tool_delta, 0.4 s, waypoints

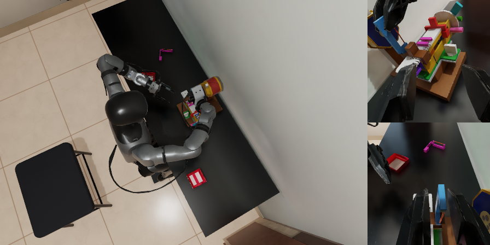R 36 1068 471, -42 43 80, 88 0 47, 20. L -70 1108 455, 86 25 -44, -50 34 -80, 49. Camera 1257, 0 96 28, 100 0 0

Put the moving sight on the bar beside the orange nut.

R508502477499500500540 L489492492495491507479
